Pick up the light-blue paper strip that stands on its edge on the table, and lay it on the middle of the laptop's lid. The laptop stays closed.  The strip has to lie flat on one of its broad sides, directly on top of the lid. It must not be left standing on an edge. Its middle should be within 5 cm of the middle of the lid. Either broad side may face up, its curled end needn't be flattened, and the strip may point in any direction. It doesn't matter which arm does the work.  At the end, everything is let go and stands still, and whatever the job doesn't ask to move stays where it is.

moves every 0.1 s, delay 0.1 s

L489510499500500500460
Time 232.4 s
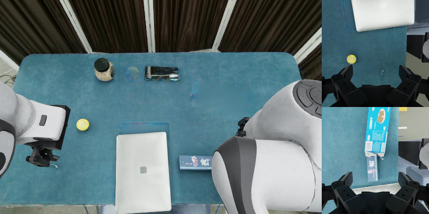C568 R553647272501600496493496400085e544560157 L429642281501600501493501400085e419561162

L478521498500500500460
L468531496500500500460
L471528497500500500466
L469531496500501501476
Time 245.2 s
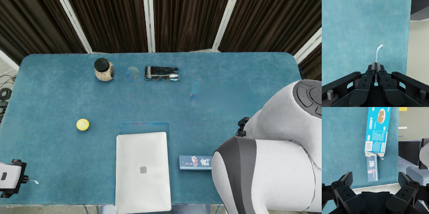C568 R553647272501600496493496400085e544560157 L371704260498600499494499400002e409553198

L506495496
L505496497
L503497498
L502498499
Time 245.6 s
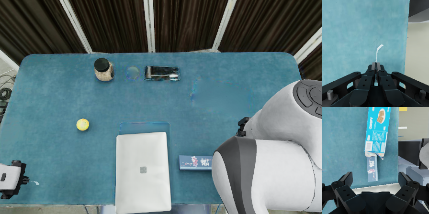C568 R553647272501600496493496400085e544560157 L372703259499600500495500400002e410553196

hold
hold
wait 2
L518487501498500500499
L535473503495500500499
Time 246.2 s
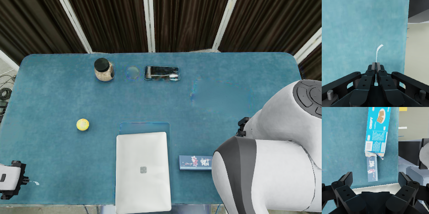C568 R553647272501600496493496400085e544560157 L373702258500600499495499400002e410553194

L546469505495500500499
L550468506497500500499
L550473505498500500499
L552480504498500499499
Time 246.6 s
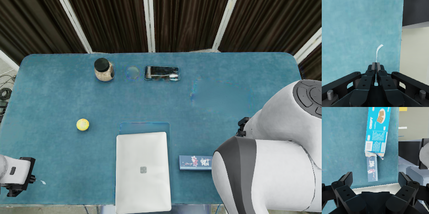C568 R553647272501600496493496400085e544560157 L383695259498600492495492400002e415554184

L556485505497500498499
L557488506496500498499
L558491506496500498499
L558493506496500498499
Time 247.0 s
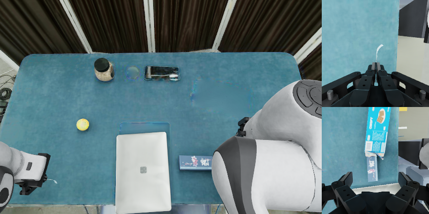C568 R553647272501600496493496400085e544560157 L397690260497599488495488401002e417555176

L557494506496500498499
L557496506495500498499
L558497506495500497499
L557498508495500497499
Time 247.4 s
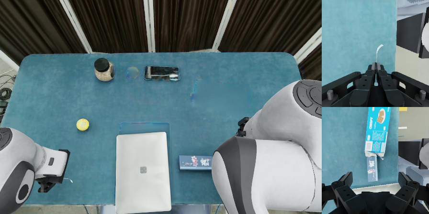C568 R553647272501600496493496400085e544560157 L411689260497599484495484401002e416556175

L557500509494500498499
L557502509493501498499
L557505509492501498499
L558508509492501499499
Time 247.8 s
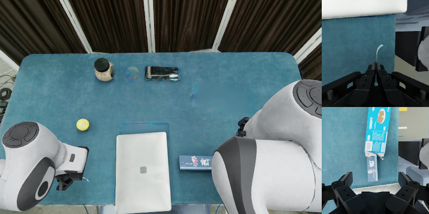C568 R553647272501600496493496400085e544560157 L426688261497598481495481402002e415555178

L558511509492500499499
L558513509492500499499
L558516509491500499499
L558518509491500499499
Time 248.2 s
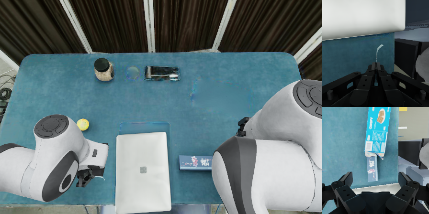C568 R553647272501600496493496400085e544560157 L440689262497597477495477403002e417553188

L558521509491500499499
L558525509492500499499
L557529509494500499499
L556532509495500499499
